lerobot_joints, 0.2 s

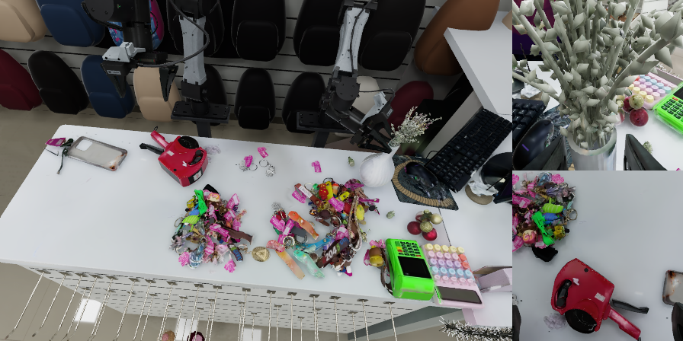R joints -13 76 99 -84 -7 -10, 273 -273 309, 49 1 -87, -1 -100 -2, 98. L joints -9 49 14 15 -63 -16, 242 346 172, 55 82 -15, 83 -56 -2, 38. Camera 766 3 748, -57 -1 -82, -8 100 4
{"right_j1.pos": -13.2, "right_j2.pos": 76.4, "right_j3.pos": 99.1, "right_j4.pos": -84.1, "right_j5.pos": -6.8, "right_j6.pos": -10.2, "right_grip.pos": 100, "left_j1.pos": -8.7, "left_j2.pos": 48.7, "left_j3.pos": 13.9, "left_j4.pos": 15.0, "left_j5.pos": -63.4, "left_j6.pos": -16.3, "left_grip.pos": 39}

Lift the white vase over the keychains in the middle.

{"right_j1.pos": -13.2, "right_j2.pos": 76.4, "right_j3.pos": 99.1, "right_j4.pos": -84.1, "right_j5.pos": -6.8, "right_j6.pos": -10.2, "right_grip.pos": 100, "left_j1.pos": -8.6, "left_j2.pos": 48.1, "left_j3.pos": 14.1, "left_j4.pos": 14.6, "left_j5.pos": -63.2, "left_j6.pos": -16.4, "left_grip.pos": 31}
